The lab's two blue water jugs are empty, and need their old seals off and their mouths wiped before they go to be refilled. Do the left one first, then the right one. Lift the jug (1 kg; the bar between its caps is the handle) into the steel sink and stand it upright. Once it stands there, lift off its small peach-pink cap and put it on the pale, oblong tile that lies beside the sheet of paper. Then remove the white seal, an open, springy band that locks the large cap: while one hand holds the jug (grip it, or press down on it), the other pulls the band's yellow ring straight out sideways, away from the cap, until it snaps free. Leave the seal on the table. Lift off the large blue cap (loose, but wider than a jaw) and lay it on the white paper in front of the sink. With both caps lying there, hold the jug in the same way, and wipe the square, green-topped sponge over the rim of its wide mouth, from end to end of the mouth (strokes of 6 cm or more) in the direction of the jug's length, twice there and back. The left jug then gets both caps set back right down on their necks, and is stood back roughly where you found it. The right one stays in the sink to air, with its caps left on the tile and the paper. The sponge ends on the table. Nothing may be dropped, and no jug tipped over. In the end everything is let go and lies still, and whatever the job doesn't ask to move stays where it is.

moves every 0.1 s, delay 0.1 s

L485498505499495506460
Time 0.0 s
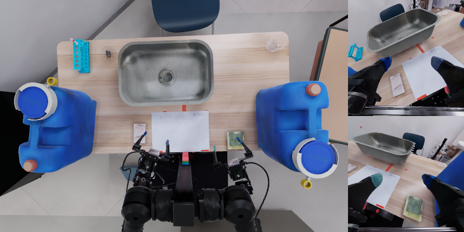C593 R547755218465528590592490538094e565705131 L474757226527539588590521463094e453715130

L470496510498490513460
L476494509500492510460
L476493509500492509475
L468494510498490513488
L475492509500492510500
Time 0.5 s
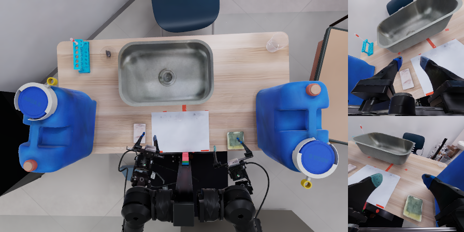C593 R547755218465528590592490538094e565705131 L461756229507548588589536473039e453716131

L476491509500492510500
L468492509499490513500
L475491508501492510500
L475491507500492510500
L467490508498489513500
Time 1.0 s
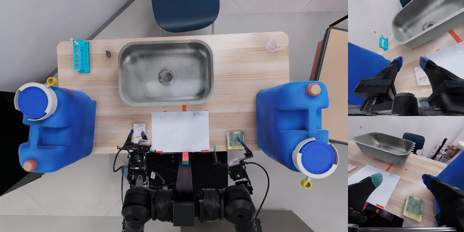C593 R547755218465528590592490538094e565705131 L449754232488550586585550482039e454720133

L475490507500492510500
L476488507500492510500
L468488506498490513500
L476488506500493509500
L477486505500493510500
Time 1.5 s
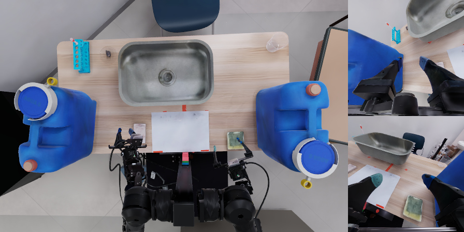C593 R547755218465528590592490538094e565705131 L435750234466549580577564493039e453724138

L470485503498490513500
L477486504500493510500
L477484503499493510500
L470481501497490514500
L465473501497488516500
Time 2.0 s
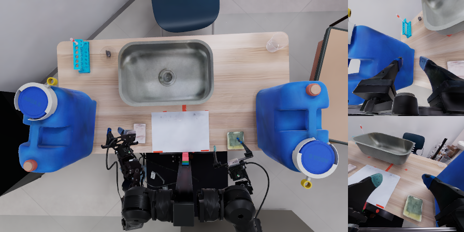C593 R547755218465528590592490538094e565705131 L422744234445545571563578499039e451728144

L467473499497487515500
L467470498498487515500
L468471497497488515500
L467470495496487515500
L467470494496486515500
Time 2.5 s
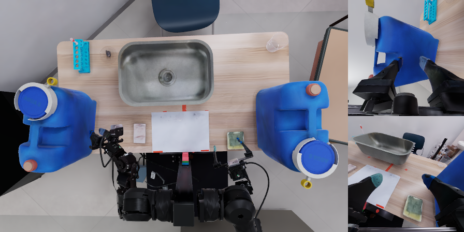C593 R547755218465528590592490538094e565705131 L408733232424535555544590503039e446732152

L467469493496486515500
L467470492496487514500
L466471492496486514500e495503521
L465472491495486514500e496503521
L473481493497489509500
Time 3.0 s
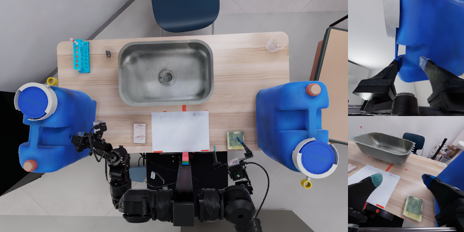C593 R547755218465528590592490538094e565705131 L392718228407518533520598501039e440733162

L481488495498492506500
L486492497498495505500
L489493497499496504500
L491493497499496504500e502502506
L491493497499497503500e504503506
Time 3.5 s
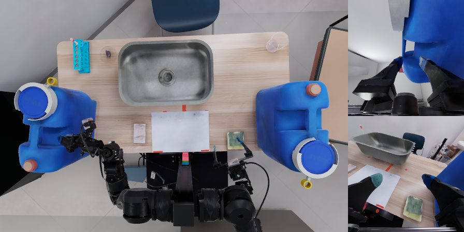C593 R547755218465528590592490538094e565705131 L384713226403509521509600498039e438733166

L492496497500497502500
L492497497500496502500
L493497498499497502500
L496498498
L498498498
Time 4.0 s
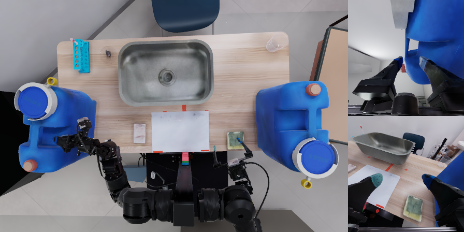C593 R547755218465528590592490538094e565705131 L381712226402508518508600497039e438733168

L499498499
L499498499
L499498499
L499498499
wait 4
L485500498
L472501496
L478501495
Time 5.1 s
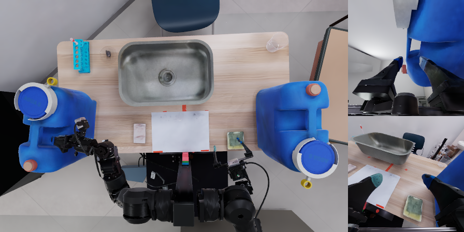C593 R547755218465528590592490538094e565705131 L376711225402506518506600498039e437732168

L482503500
L482503505
L480502503
L485501502
L488501502
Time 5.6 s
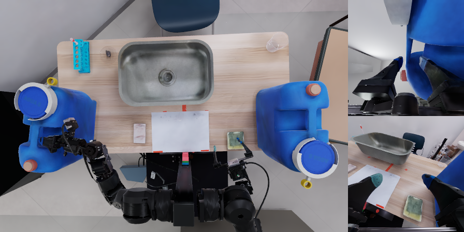C593 R547755218465528590592490538094e565705131 L367712225402507517506600496039e433730168

L490502503
L491501503
L492501502e494495500
L492501502e494495500
L493501502
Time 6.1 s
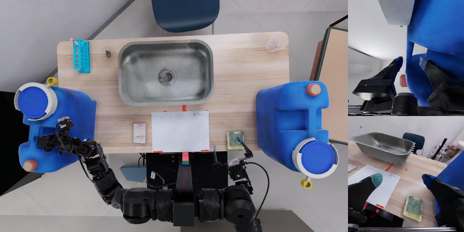C593 R547755218465528590592490538094e565705131 L362711226402506517506600497039e431728169

L494503502
L497501502
hold
hold
hold
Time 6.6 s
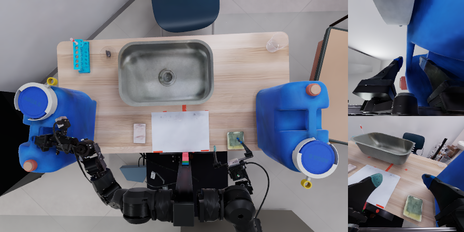C593 R547755218465528590592490538094e565705131 L361712226402507516506600496039e430727169

hold
L500501501500501500461
L500501500500500500461
L500501500500500500475
L500499500500500500484
L500499499500500500484
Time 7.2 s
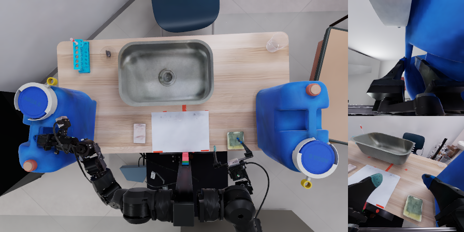C593 R547755218465528590592490538094e565705131 L361713226402508517507600496017e429727170

L500499500500500500484
L500490499501500502490
L500481499501500504490
L501463501502500506490
L502447504502500508490
L506434512506500508490
L509425518510499508490
L513427527511502507490e478470533
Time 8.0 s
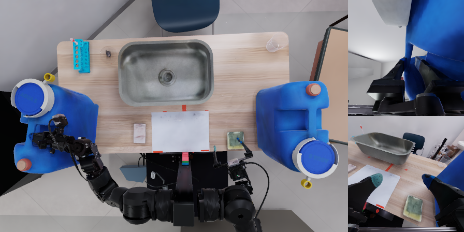C593 R547755218465528590592490538094e565705131 L362703230402511517509599491017e426723174

L514434531510503507490e480467532
L514442531507503508490
L514446530507503507490
L515449531507504506490
L516450531508505505490
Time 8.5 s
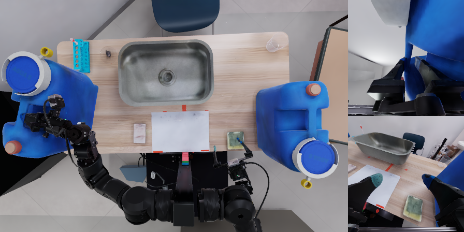C593 R547755218465528590592490538094e565705131 L370682251404506529505600496016e421712192

L516457529508506505490e502478526
L515462525508506504490e501479520
L511466519507504504490
L512466517507504504490
L515467519507505504490
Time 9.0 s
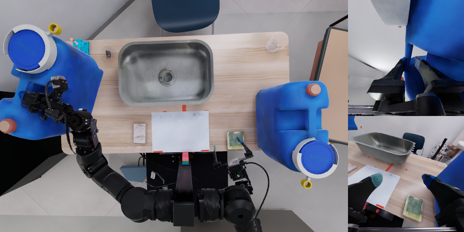C593 R547755218465528590592490538094e565705131 L377672267409504541503600497016e422704203

L517468519507506503490
L520469520507508502490e503482512
L522469519507508503490e502481510
L520469516508507503490
L522468514509506503490
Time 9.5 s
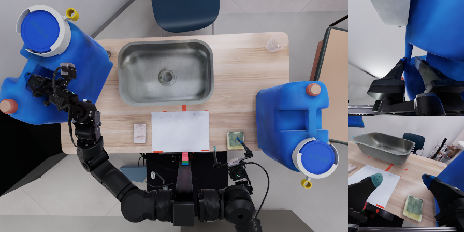C593 R547755218465528590592490538094e565705131 L387667281416504554503600497016e425698209

L526470516508508503490
L526471515508508503490e504485508
L529474514507509502490e503485506
L532473513508509502490
L529472509508508503490
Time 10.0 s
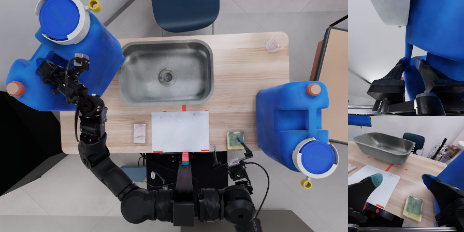C593 R547755218465528590592490538094e565705131 L400664291425504566502600496016e428695213

L532473508508509502490
L535475508508510502490
L535476507508509502490e502489504
L537476505508510502490e501488502
L538474502509511502490
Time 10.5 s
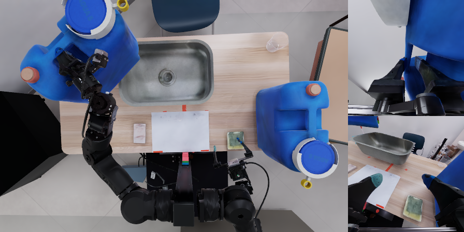C593 R547755218465528590592490538094e565705131 L414664297437504577501600495016e430693216

L533473499509509502490
L534474498509509501490
L540477499508511501490
L539477498508512500490e501490502
L538478496507512500490e499488501
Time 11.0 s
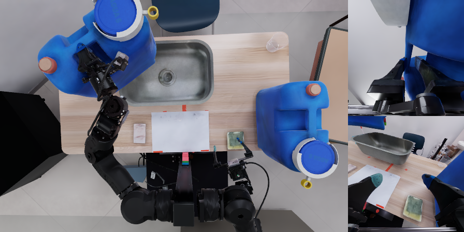C593 R547755218465528590592490538094e565705131 L431663300451503587498600495016e431693217

L538476494508512500490
L529472492510508500490
L531472491509509499490
L538475490507512499490e502488502
L538476490507513498490e501486502
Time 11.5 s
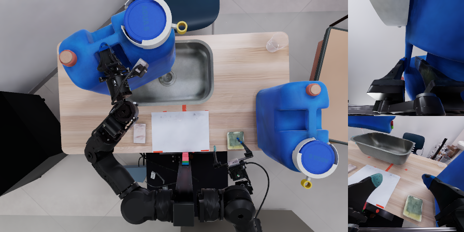C593 R547755218465528590592490538094e565705131 L447664301469505595497600494016e432691218

L536474489507512498490
L530472489508509499490
L526473489508507499490
L519475491507505498490e500486500
L517476491507505498490e498483499
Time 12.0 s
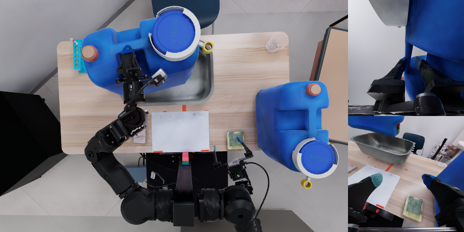C593 R547755218465528590592490538094e565705131 L465664299489509599496599490016e433688219

L513474491508504498490
L507472492508502498490
L506474493508502497490
L507475493508502497490
L507476494507502497490e498486498
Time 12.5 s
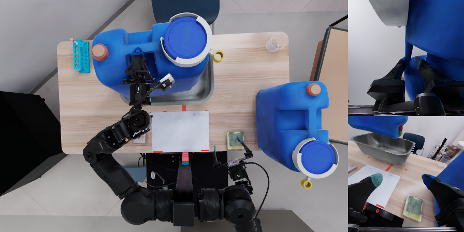C593 R547755218465528590592490538094e565705131 L470664297495510599495599490016e433685219

L508476494507502497490e498485498
L507474494508503497490
L503473494509501498490
L499473495509499498490
L499474496508499497490
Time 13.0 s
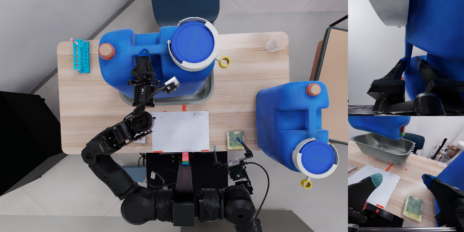C593 R547755218465528590592490538094e565705131 L475664296500511599495599489016e433682219

L498474496508499497490
L497475496508499497490
L497475496508499497490
L498475496508499497490
L498479497507499497490
L499487498504499498490
L500496499
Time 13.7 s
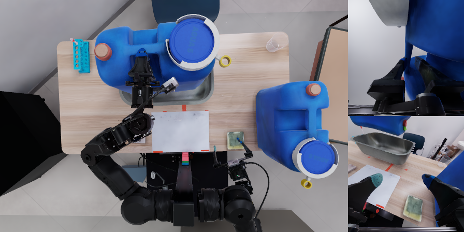C593 R547755218465528590592490538094e565705131 L474658296499505600497600495016e433682219

hold
hold
hold
L501514499
L502529499
L502542499
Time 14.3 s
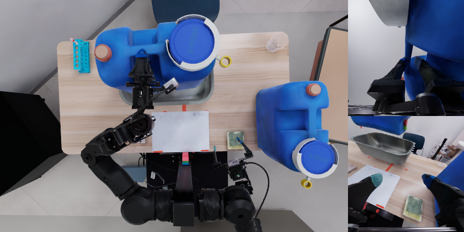C593 R547755218465528590592490538094e565705131 L475661295500502600499600498016e432683218

L499547500
L497529500
L497525500
L497528500
L498530500
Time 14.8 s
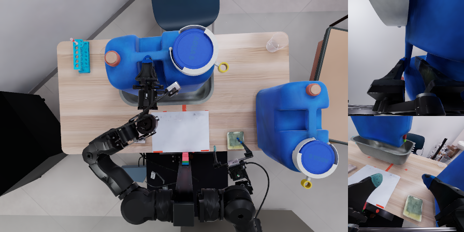C593 R547755218465528590592490538094e565705131 L475676295499502600499600498016e430691216

L498537500e499524494
L499538500e499527493
L498530500
L500530499
L500527499
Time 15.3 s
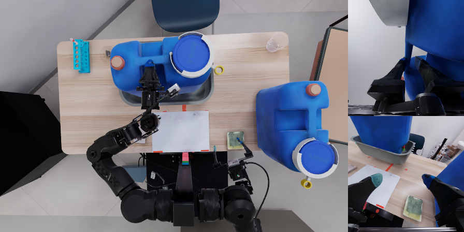C593 R547755218465528590592490538094e565705131 L475691295499505600498600495016e430699214

L498525500
L497523500e501518493
L498518499e502517494
L498514499
L502510499
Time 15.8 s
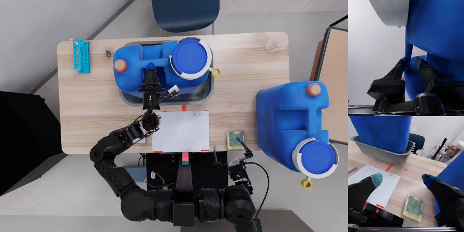C593 R547755218465528590592490538094e565705131 L474703295498506600497600494016e430705212

L503507499
L503507499500501500490
L503508499
L503509499499501500490
L504507499e503509497
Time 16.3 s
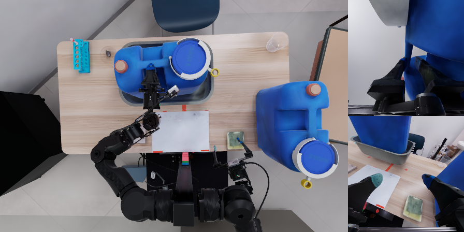C593 R547755218465528590592490538094e565705131 L473705295498506600497600494016e430707211

L504507498e503509497
L503506498
L503506498
L504505498
L504505498
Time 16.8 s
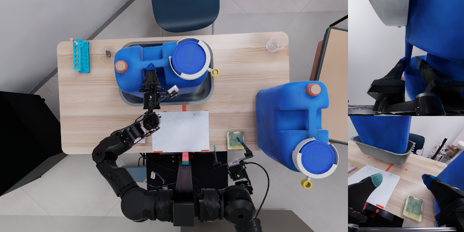C593 R547755218465528590592490538094e565705131 L473705295498505600498600495016e431709211

L504505498
L503505499
L503505499
L503505499
L503505499
L502504500
L502504500
L502504500
L502504500
L502504500
L501504500
L501503500
L501503500
L501503500
L500503500
L500502500
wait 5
L500501499499500500527
L500501499499500500527
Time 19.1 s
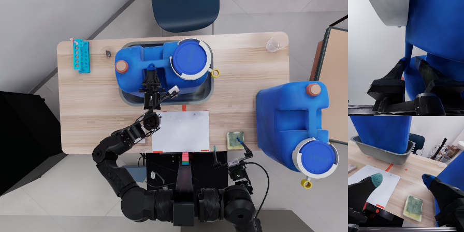C593 R547755218465528590592490538094e565705131 L475706295500505600499600495020e431709211

L497499500501499501521
L493499501501497502505
L493500501
L495500501
L497500500
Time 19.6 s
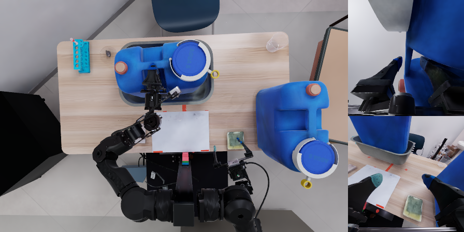C593 R547755218465528590592490538094e565705131 L476706294500505600499600495042e430709210

L498499486
L498498472
L499496464500500497500
L498494463499500494500
L499494470499500494500
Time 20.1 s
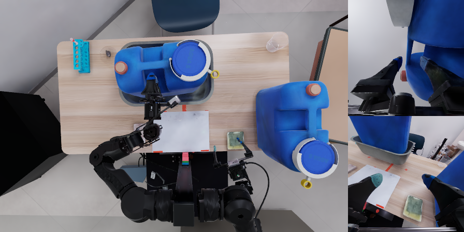C593 R547755218465528590592490538094e565705131 L474704282498506600501600494042e428709207

L497491480499499489500
L494489487498498483500
L491485491499497481500
L491485492499497481500e500507494
L490487494498497481500e501508495
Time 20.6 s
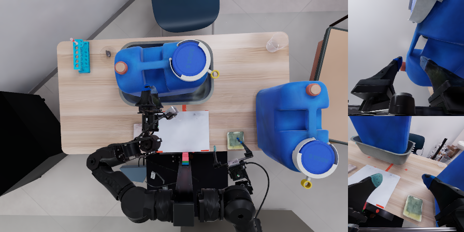C593 R547755218465528590592490538094e565705131 L472699276497508600524597493042e425710204

L490488495498497480500
L491488496499497480500
L490489497499497480500
L489492500498497480500
L488493502498497481500
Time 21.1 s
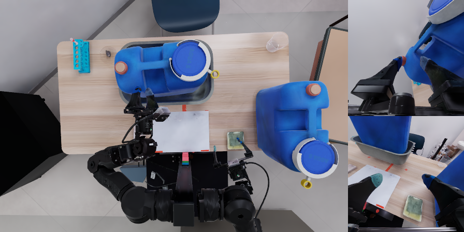C593 R547755218465528590592490538094e565705131 L467694274495513599559581492042e426712202

L487495503498496481500
L486497504498496481500
L486499505498496481500
L486499506497496481500
L486500506497495480500
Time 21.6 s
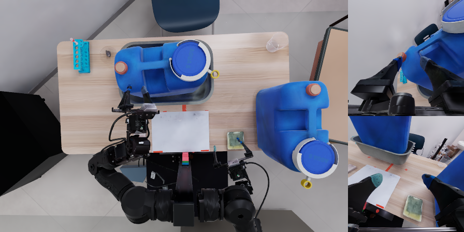C593 R547755218465528590592490538094e565705131 L462693276495518598582557494042e426714200

L486499506498495480500
L488501506498497480500
L487501507498496480500
L487502506497496482500
L490502505498497485500
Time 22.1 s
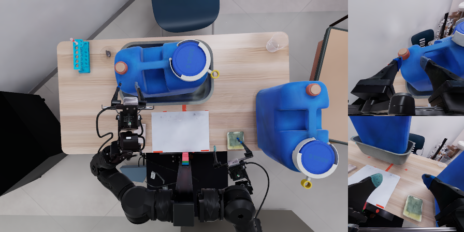C593 R547755218465528590592490538094e565705131 L456693278495523597595530498042e427715200

L491501504499497487500
L496501502499499492500
L496500502499499493500
L495501503499499491500
L493502504499498489500e509509502
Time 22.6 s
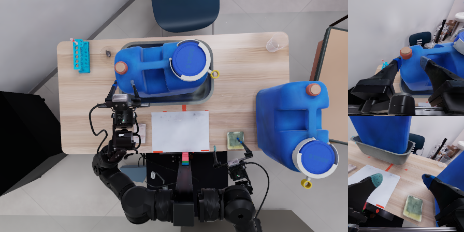C593 R547755218465528590592490538094e565705131 L452693279496526597599513501042e428717200

L493502503499498489500e510509502
L497502502499499494500
hold
hold
hold
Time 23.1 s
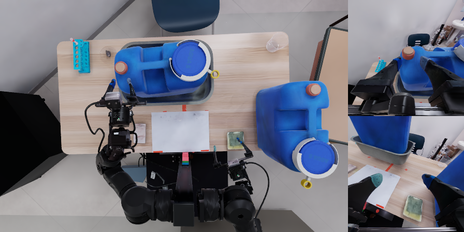C593 R547755218465528590592490538094e565705131 L450694280496527596600502503042e430720200

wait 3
L499504508500500499526
L497508515500500499526
L497510516499500500516
L498509513
L500505508
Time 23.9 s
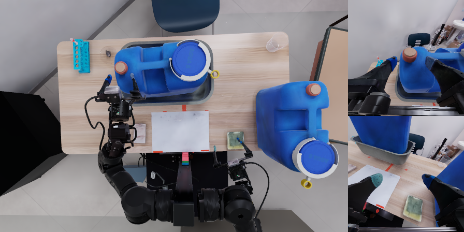C593 R547755218465528590592490538094e565705131 L449697286496528596600502503068e432720201

L500502507
L501500507
L500501508
L500500508
L500501508
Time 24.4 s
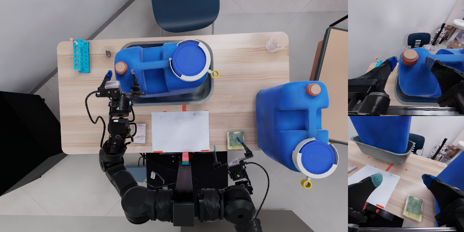C593 R547755218465528590592490538094e565705131 L449698289497528596600501503068e433720202

L500501507
L500500504
L500499502
hold
hold
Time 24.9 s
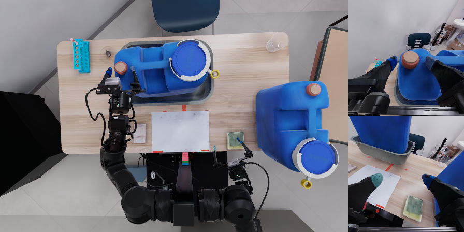C593 R547755218465528590592490538094e565705131 L449699291497528596600501503068e434720203

hold
L501499500501500500494
L500499500501500500494
L500500500500500500488
L500500500500500500488
L500500500500500500488
